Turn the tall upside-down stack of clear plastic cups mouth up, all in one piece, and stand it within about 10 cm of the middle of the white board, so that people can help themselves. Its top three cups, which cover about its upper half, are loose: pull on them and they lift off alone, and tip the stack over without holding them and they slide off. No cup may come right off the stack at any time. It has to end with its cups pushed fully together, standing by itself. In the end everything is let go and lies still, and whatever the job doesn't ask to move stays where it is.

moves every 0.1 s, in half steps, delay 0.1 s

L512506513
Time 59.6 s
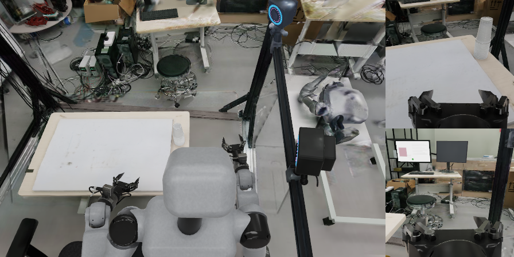C557 R548785427489522597599498512088e559785264 L412789367522557579596501472088e411746218

L525510525503500499500
L557520557510502497500
L579528579513504494500e465552557
L599534593514506493500e460564574
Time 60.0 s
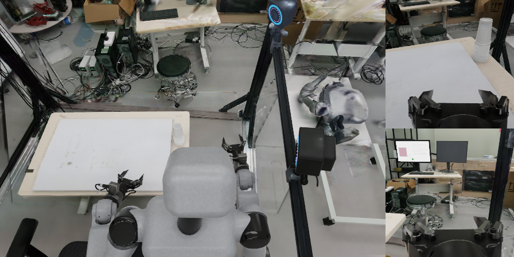C557 R548785427489522597599498512088e559785264 L418792375522554581596502473088e409752223

L601540594511506494500
L604538597511506494500
L601536598514506493500
L601536598514504493500
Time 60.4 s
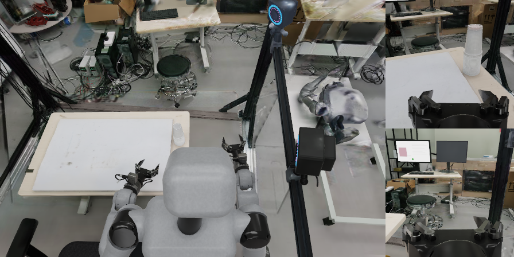C557 R548785427489522597599498512088e559785264 L437800393526546585595501470088e406766239

L599540597513504494500
L592534588511504494500e523554589
L579534579509504495500e517542582
L556524554506502496500
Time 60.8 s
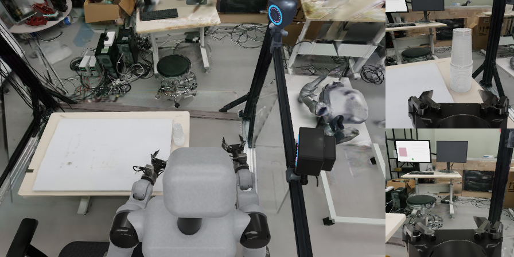C557 R548785427489522597599498512088e559785264 L455807411530537588595501467088e412779256

L535516536505500498500
L515508517
L504504506e490500509
Le487498506
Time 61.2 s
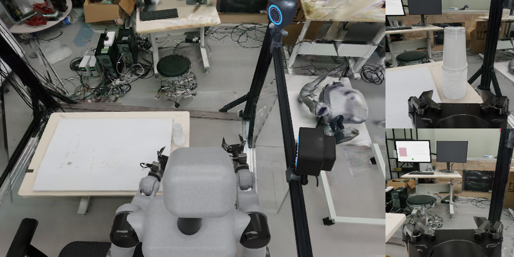C557 R548785427489522597599498512088e559785264 L461809417531534589594500467088e414782263

hold
hold
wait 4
L507502516
L513504533503500499500
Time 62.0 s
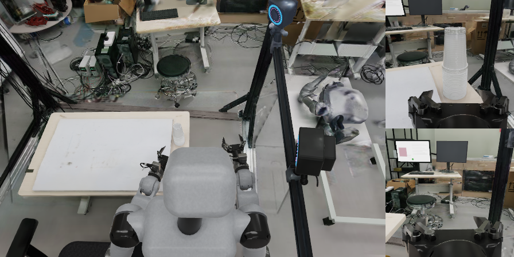C557 R548785427489522597599498512088e559785264 L461809418531534589594500467088e413782264

L520508558507500498500
L527512573510500497500e509518570
L529514578508502497500e508516578
L530514576508502497500
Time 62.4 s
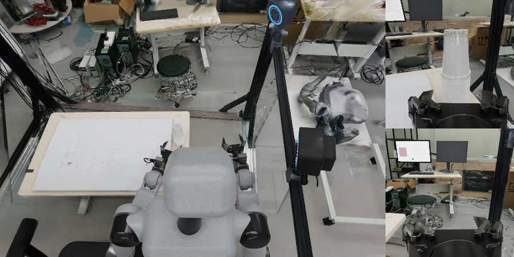C557 R548785427489522597599498512088e559785264 L465810430531529591594500467088e416785274

L524512565505500498500
L524512553505500498500
L516506536e489498543
L511508522e479494532
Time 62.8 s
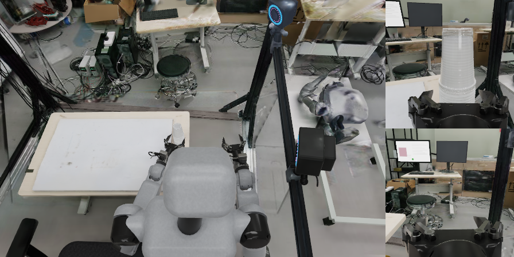C557 R548785427489522597599498512088e559785264 L469812442532524592594500467088e419787285

L503504510501502503463
L503502503500502500463
L500502500500500500473
L501502498500500500484
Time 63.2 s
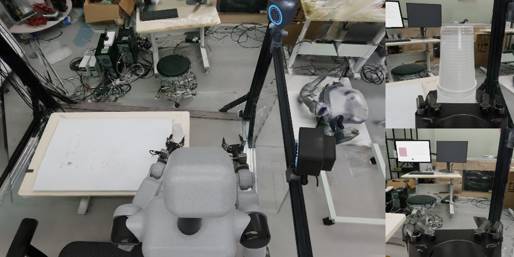C557 R548785427489522597599498512088e559785264 L470813444532523592594500467068e416787289

L501502498500500500484
L501502498500500500484
L501484498
L500468500
L499444502
L499430504
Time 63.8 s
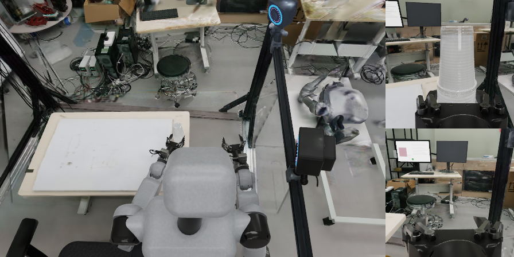C557 R548785427489522597599498512088e559785264 L471810443532524591594500467068e416787289

L501448503e480494507
L501474503e484494507
L500494500
L502494501
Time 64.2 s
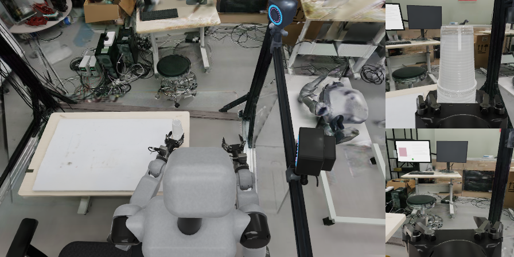C557 R548785427489522597599498512088e559785264 L470803444532524592594500467068e413786290

L502494501
L502494501
L502494501
L500494500
L500496500
hold
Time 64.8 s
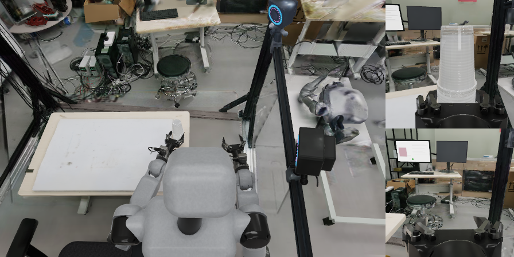C557 R548785427489522597599498512088e559785264 L470802444532523592594500467068e413786290

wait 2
L496500500498500510490
L494498500497500518490
L463494496498502538490
L433496491496502552490
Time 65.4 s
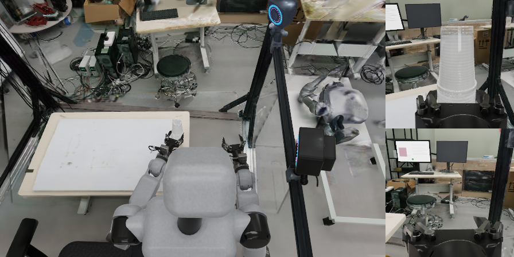C557 R548785427489522597599498512088e559785264 L469803443530528591594509466068e410784291

L393494488495502556490
L378492482495502552490
L362496480494502547490
L358500478495504541490
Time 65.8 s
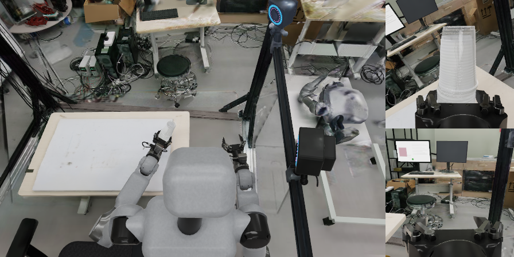C557 R548785427489522597599498512088e559785264 L444802440517542589582544464068e391774291

L352508478495502539490
L350510477495500539490
L352512476494502536490
L350510477493502534490
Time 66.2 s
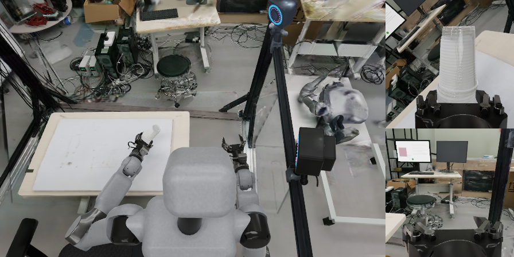C557 R548785427489522597599498512088e559785264 L415803436507548588567563460068e375759287

L344514477493500534490
L344514477493500534490
L344518477493500534490
L342516476493500534490e471440482
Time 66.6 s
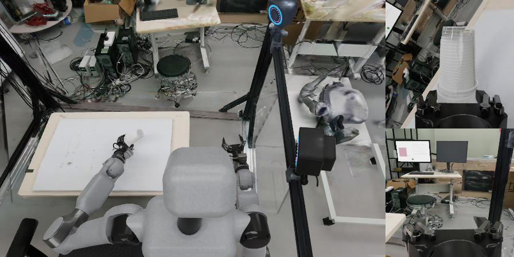C557 R548785427489522597599498512088e559785264 L389805432498551586553573457068e365745283

L342518474493498534490e476448484
L340518475495498535490
L342518476493498538490
L341520473493498540490
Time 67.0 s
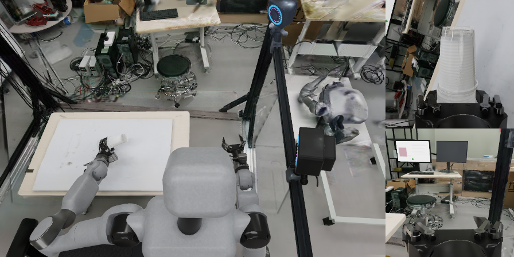C557 R548785427489522597599498512088e559785264 L360807428486552584534582454068e360735281

L347520474494498543490
L347522474493496545490
L369516478492498553490
L384506482493498560490
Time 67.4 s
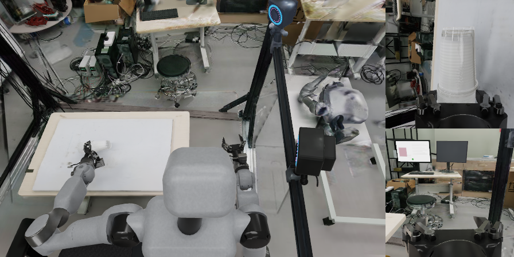C557 R548785427489522597599498512088e559785264 L331810424470549582507587451068e358730282

L446486489494498564490e508524507
L495472496496498565490e510526508
L546456508497504561490
L557450508496504563490
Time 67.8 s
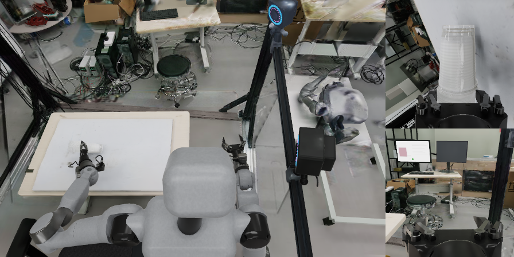C557 R548785427489522597599498512088e559785264 L321805422449532580467578447069e360735284

L568450514492506564490e532572489
L569458515489504560490
L569462515488504564490e533562504
L575466521488508564490e526548517
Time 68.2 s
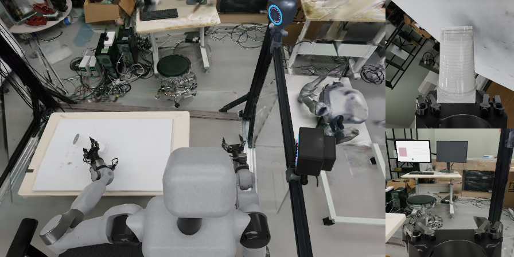C557 R548785427489522597599498512088e559785264 L334795425442513581434550445069e364744285

L572486520486508557490
L562494518488508553490
L549504513489506543490e531544504
L538508508493504534490e535548494
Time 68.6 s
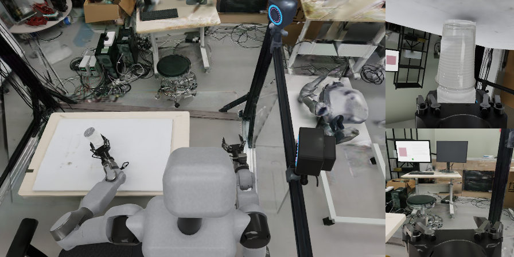C557 R548785427489522597599498512088e559785264 L348791429446496584416514447068e368751288

L518508498496500520490
L506506496497500514490
L501502498499500508490
L498504499e512514492
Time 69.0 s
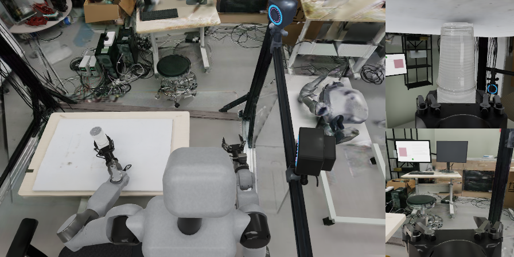C557 R548785427489522597599498512088e559785264 L353792430448491585415500448068e372757287

Le512514492
L497504497
L497502497
hold
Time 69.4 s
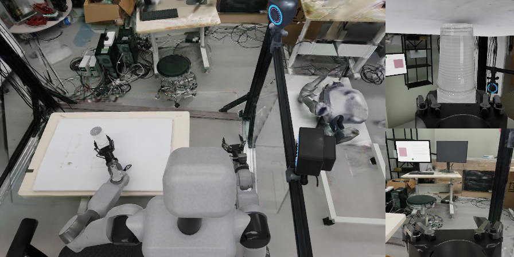C557 R548785427489522597599498512088e559785264 L353792430448490585415500448068e374758287

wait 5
L500502500
L500504500
L502504501501500498521
L502502501500500500521e509512493
